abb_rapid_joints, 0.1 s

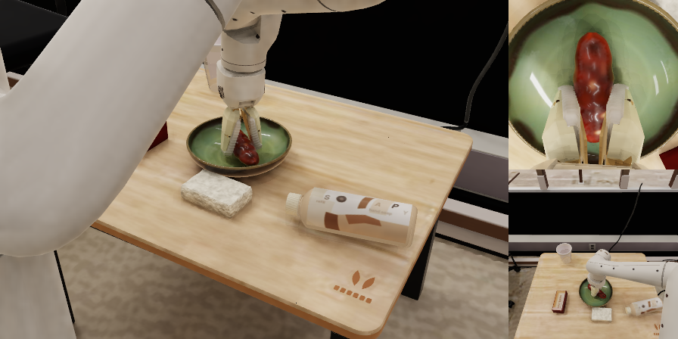R joints -11 50 59 88 -45 66 9, 528 -34 34, 0 0 -100, -76 65 0, 44. Camera -269 -516 595, 72 41 -55, 49 -87 0
MoveAbsJ [-11.1,50.2,58.5,88.4,-45.2,65.8,8.7], vmax, fine, tool0;
g_MoveTo 44.5;

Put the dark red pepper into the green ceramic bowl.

MoveAbsJ [-10.8,50.5,58.5,88.4,-45.4,65.6,8.8], vmax, fine, tool0;
g_MoveTo 0.0;
